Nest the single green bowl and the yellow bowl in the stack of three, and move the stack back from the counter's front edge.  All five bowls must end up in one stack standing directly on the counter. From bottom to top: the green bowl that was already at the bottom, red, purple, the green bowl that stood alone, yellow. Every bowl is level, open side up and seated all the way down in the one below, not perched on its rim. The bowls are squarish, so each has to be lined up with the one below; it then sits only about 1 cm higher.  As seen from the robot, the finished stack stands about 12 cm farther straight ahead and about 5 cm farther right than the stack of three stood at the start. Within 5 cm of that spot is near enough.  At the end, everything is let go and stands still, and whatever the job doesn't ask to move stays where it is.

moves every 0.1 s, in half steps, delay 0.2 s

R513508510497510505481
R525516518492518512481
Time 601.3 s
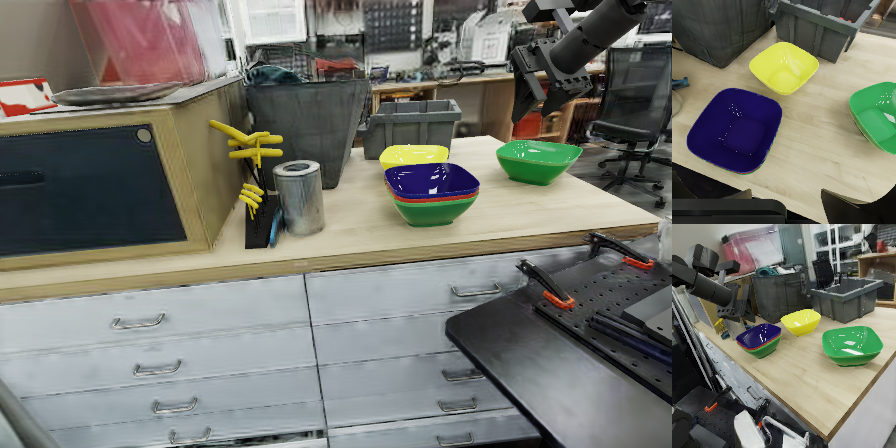C528 R589534414471567569592499540074

R546530534484534521491
R562548547476548530509
R568566558467558538500
R569574562462562545500
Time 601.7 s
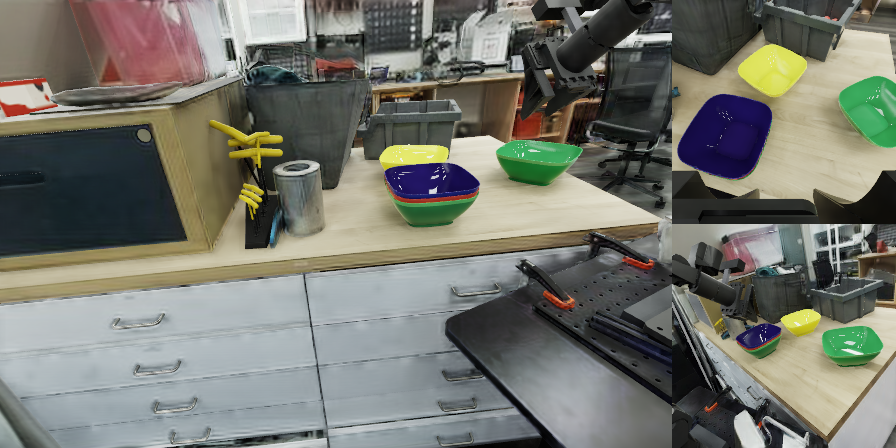C528 R595534417475566571595504530056

R571572564463564549500
R569562565467566551500
R568558566468566552500
R566560565468568552500
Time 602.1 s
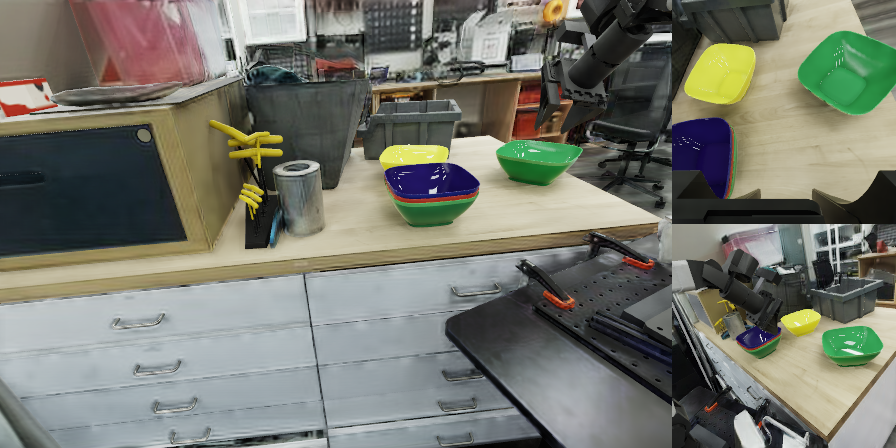C528 R609545427486575565597523494054

R568564563466568554500
R568568558464570553500
R569572555462570555500
R568574548459570554500
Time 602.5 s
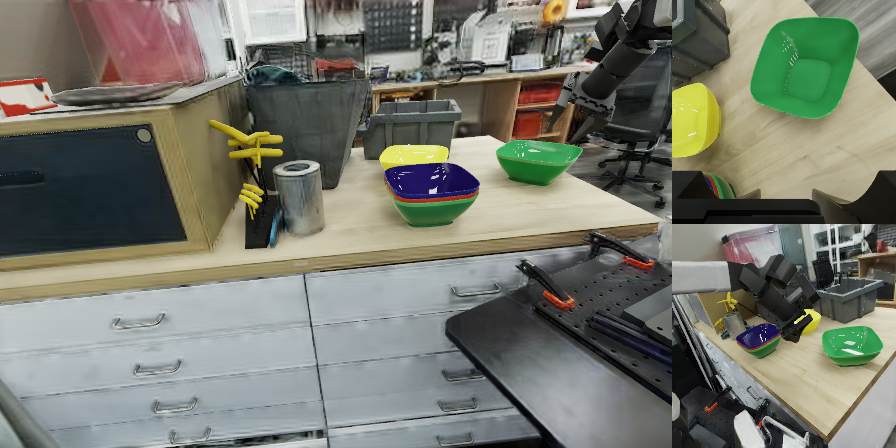C528 R623552439491580560582540458054

R559572537460566552500
R553570529460560549500
R533558514465548542500
R519550505470538535500
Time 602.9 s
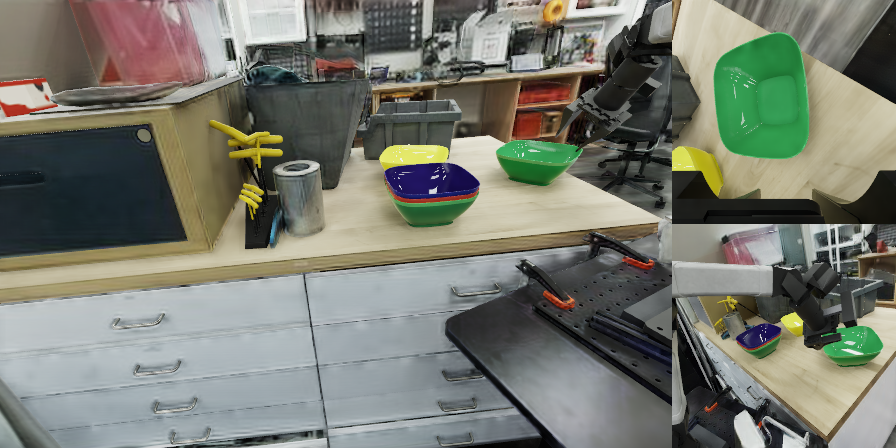C528 R637560451493585552553548430054

R504540489475524526500
R493534482480514519500
R490532482481508515500
R492532481483506514500
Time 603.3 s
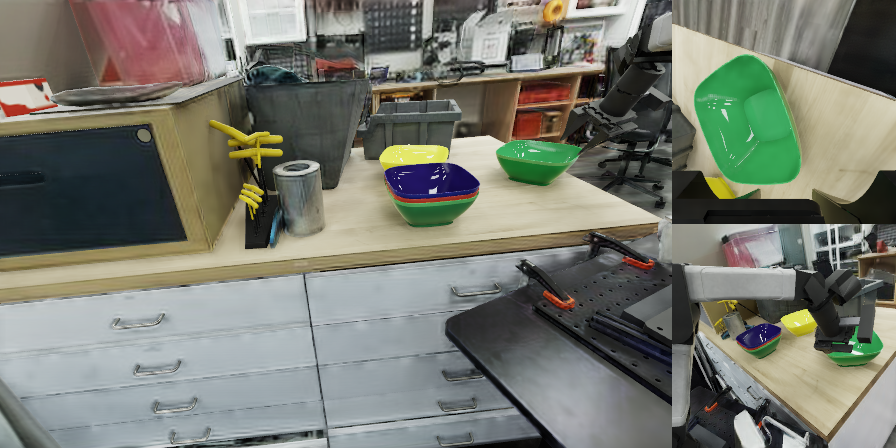C528 R642563455491588547535547419054

R493532482485506513500
R494534484486506511500
R496530485486504509500
R498522488489502506500
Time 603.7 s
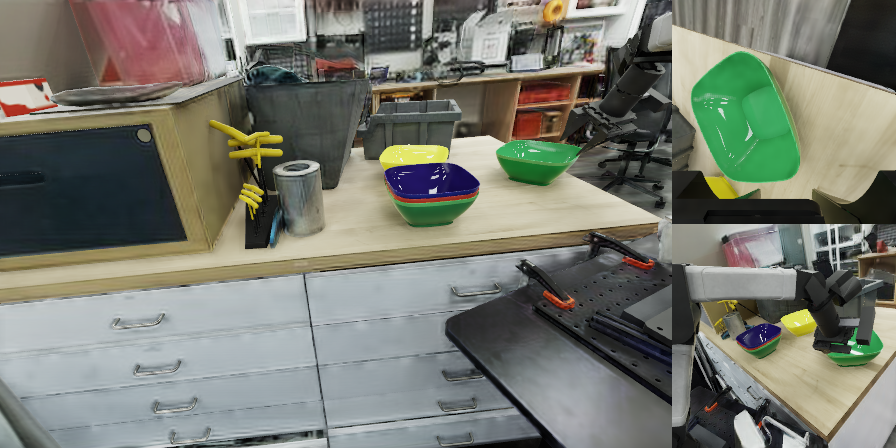C528 R641563454489588546532547417054

R500512490493502504500
R500502497
R501496502
R501494504
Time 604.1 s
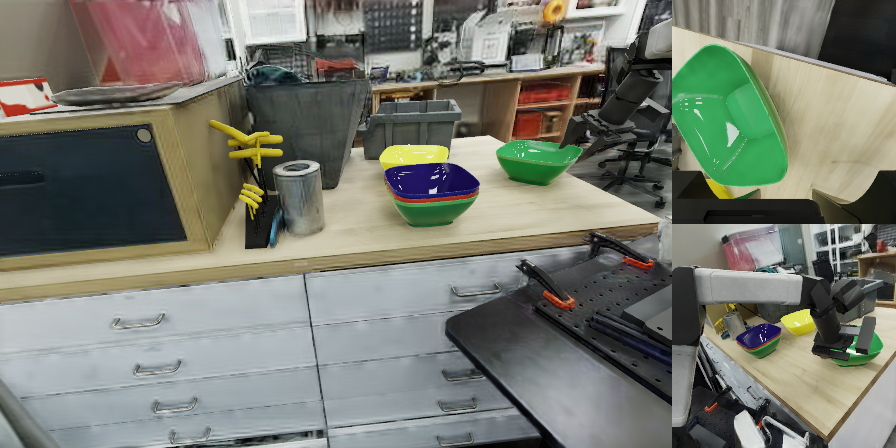C528 R640567452487591540529542414054

R501494504
R501494504
R501494504
R500496503
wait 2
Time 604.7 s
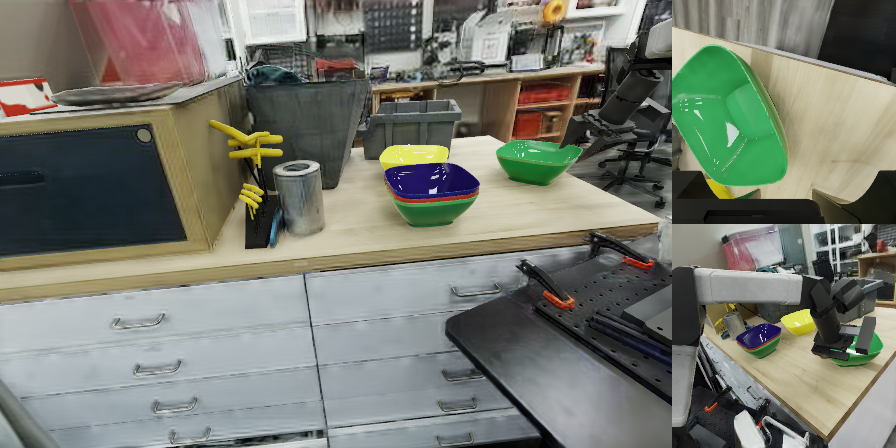C528 R640567452487591540528542414054

hold
R499512508
R499528514
R497550521
R495570528503500500500
R495576525
R494572518
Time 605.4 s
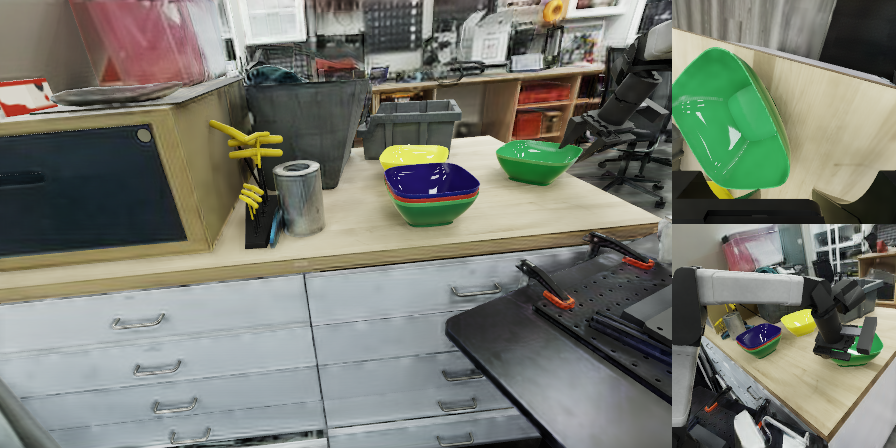C528 R641569454487590542528543414054

R492550512
R492532509
R491522505
R488522502
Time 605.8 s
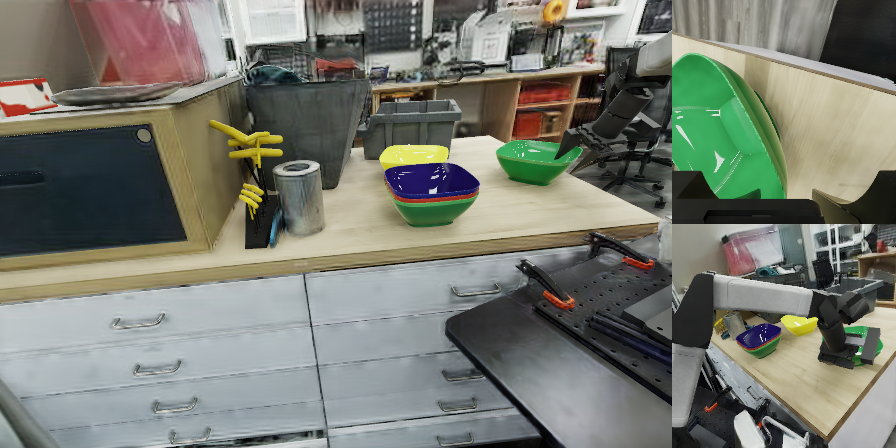C528 R642576456487590542527544414054

R489522499
R489522499
R487522497497498500460
R490518498497498500460
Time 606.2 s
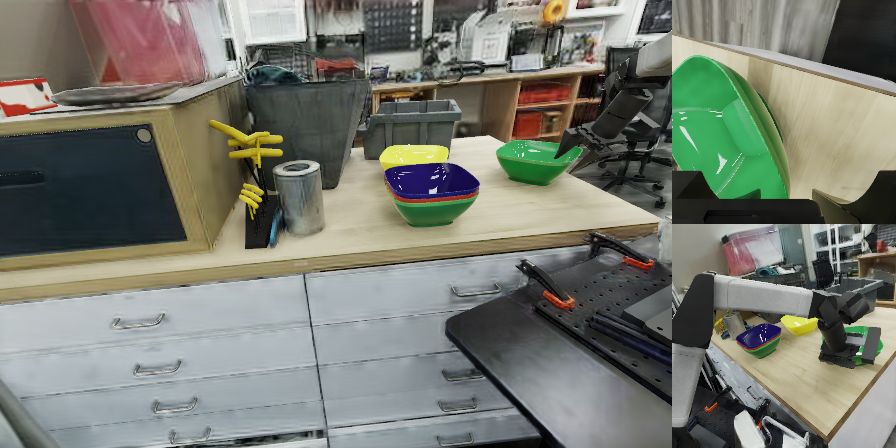C528 R642576457487590543527545415054

R496512498498498501460
R503504500500500500481
R505502496
R505504493
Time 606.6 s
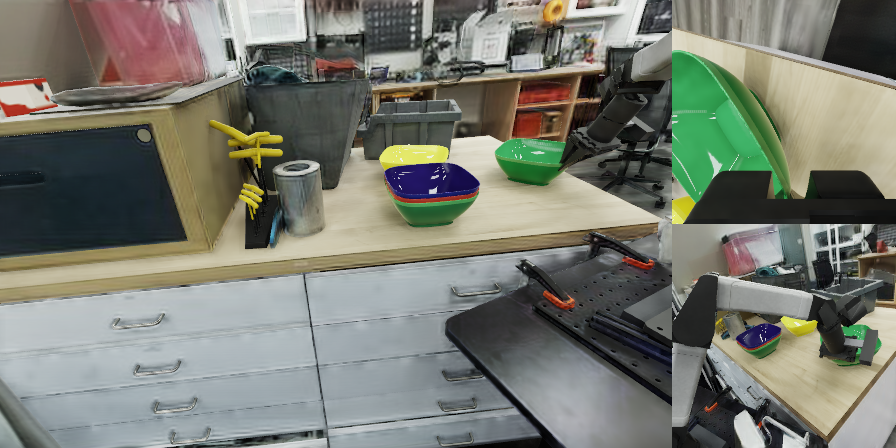C528 R640578457486589543528545415004

R505504493
R497486487499498498497
R489466480500496497497
R473430468503492497497
R462394454507488496497
R444354442511482494497
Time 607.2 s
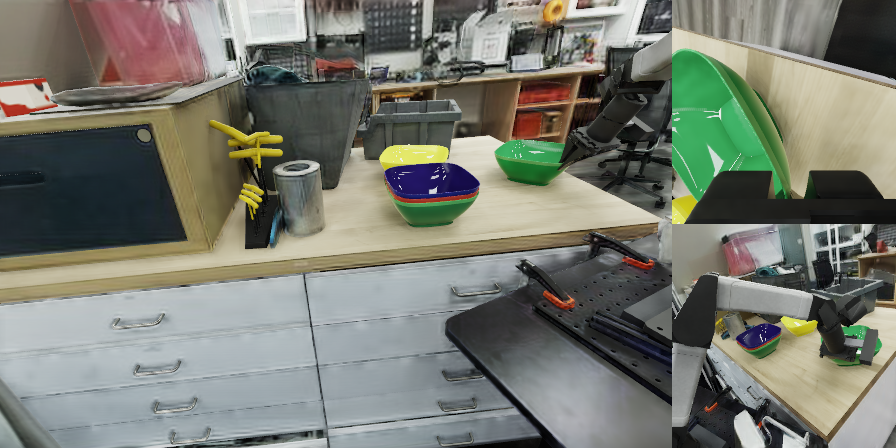C528 R639578457486589543528545415004

R436320444518478493497
R426310445523472494497
R419314443523470494497
R404334437520464496497
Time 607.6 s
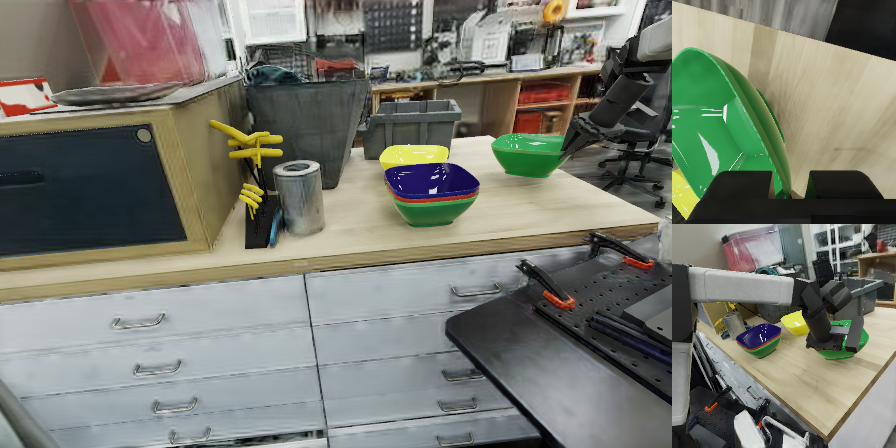C528 R632565449484590541534544417004

R390348433519460498497
R372374424514454499497
R361392420511450501497
R356418419508448501497
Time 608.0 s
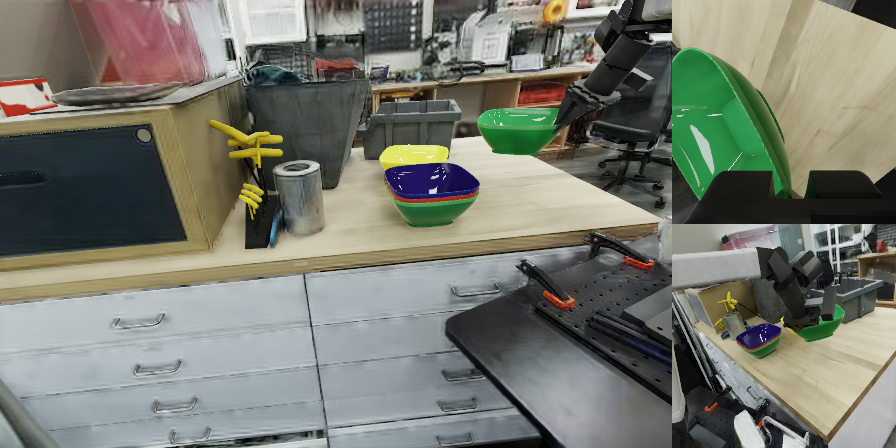C528 R618548441480589541548546425004

R355436422505446503497
R358452425504446505497
R362462427505448506497
R374466435505452506497
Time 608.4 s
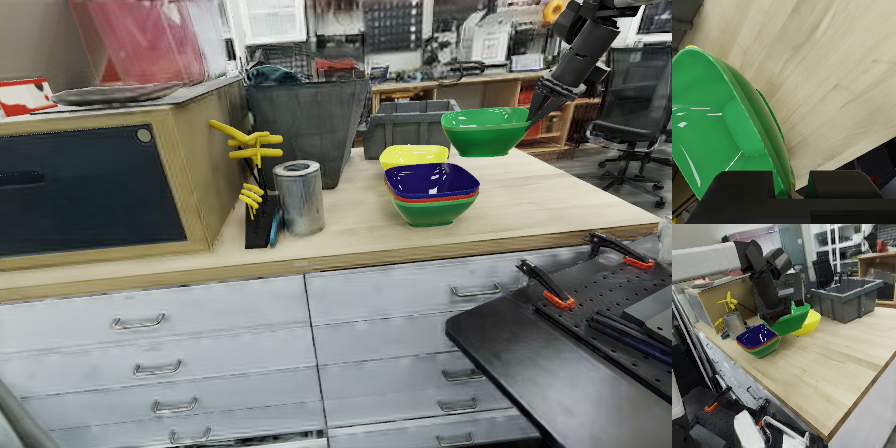C528 R595544429471591531567542438004

R386472444504458507497
R413474458502466509497
R435476471502474509497
R461472488505484509497
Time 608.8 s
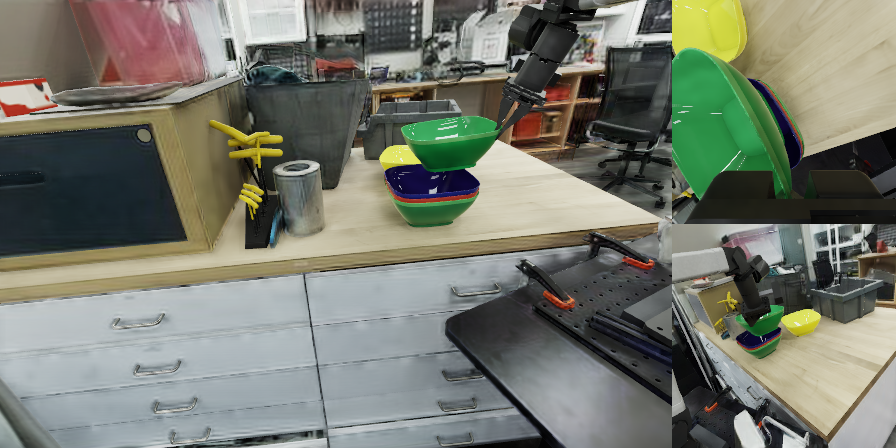C528 R575544419466592520580540455004

R479466497508490509497
R487460500509494511497
R488460502509494511497
R488460502509494511497
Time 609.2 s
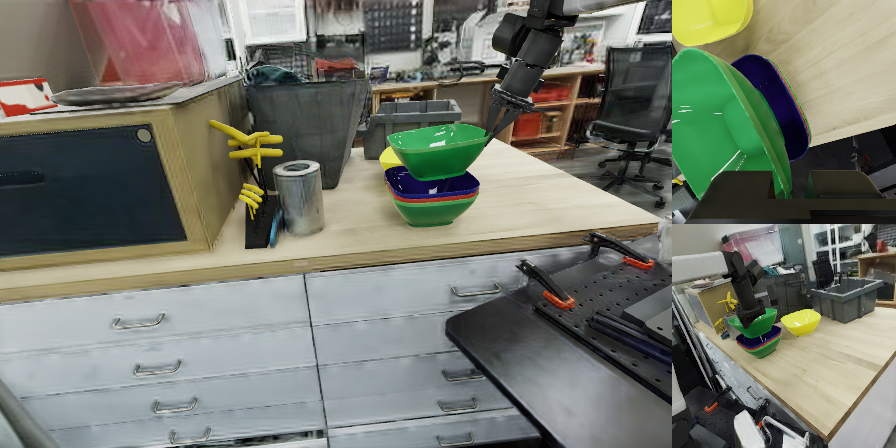C528 R571546416465592516583538459004

R488460502509494511497
R488464502508496509497
R492474499505498506497
R497484497
R502490496
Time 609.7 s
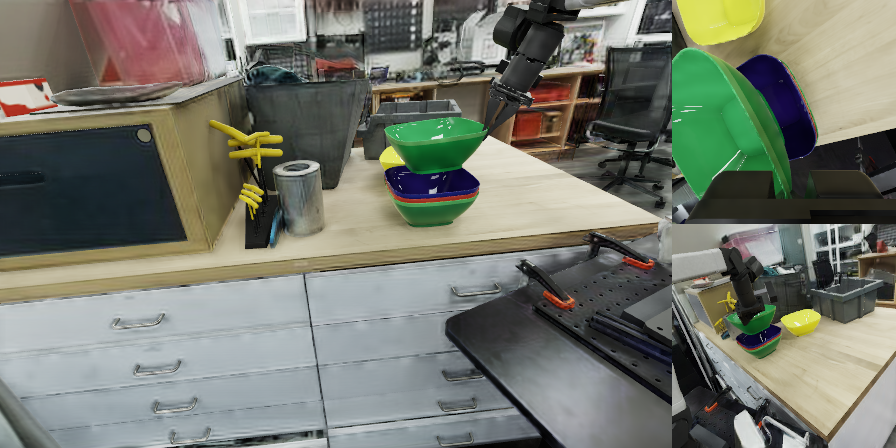C528 R569543417462591517582542462004

R502492496
R502492499
R502492499
R502492499
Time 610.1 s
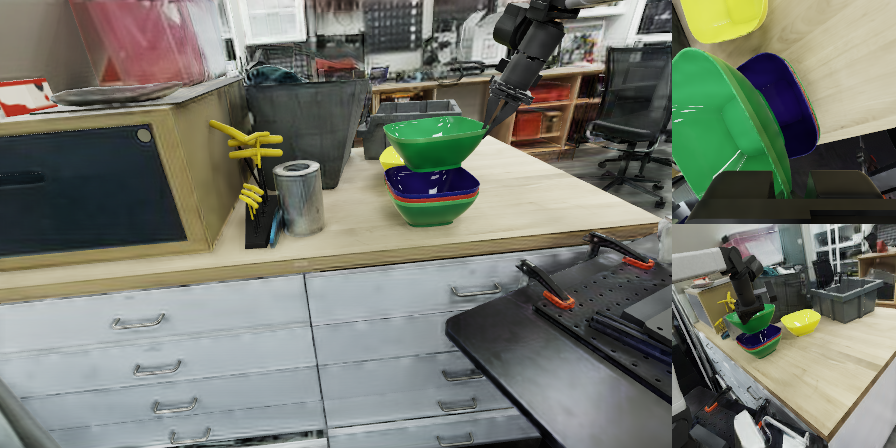C528 R569542417461590517582543462004

R502492499
R500494500
hold
hold
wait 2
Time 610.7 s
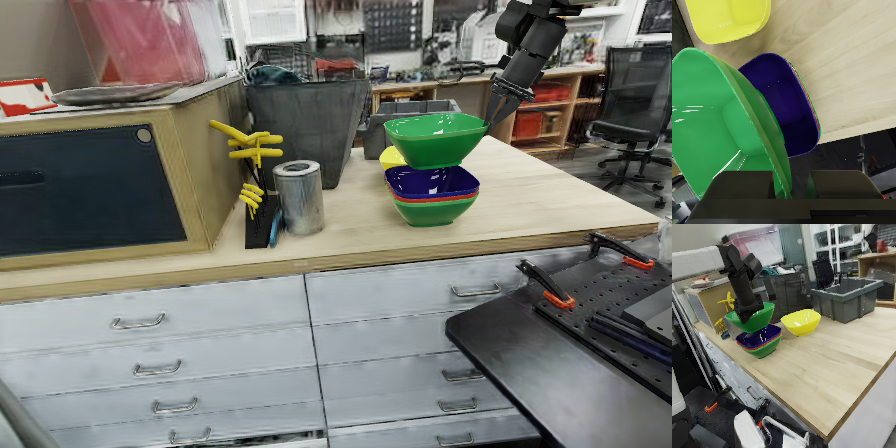C528 R569541416460590518582544463004

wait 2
R500522503
R498542501501502502497
R497574503
R494596505503504503497
R489602515507506505497
R484598521512506508497
R482574525513506510497
